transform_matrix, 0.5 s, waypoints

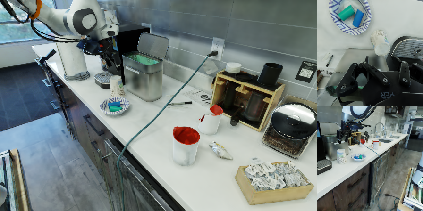R 621 242 176, 28 6 -96, -15 99 1, 72. Camera 247 -599 512, 53 66 -54, 78 -62 1
matrix: -0.948 -0.154 0.277 0.621 -0.144 0.988 0.056 0.242 -0.283 0.014 -0.959 0.176; gripper: 0.072

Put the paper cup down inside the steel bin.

matrix: -0.966 -0.128 0.224 0.618 -0.126 0.992 0.026 0.269 -0.225 -0.003 -0.974 0.147
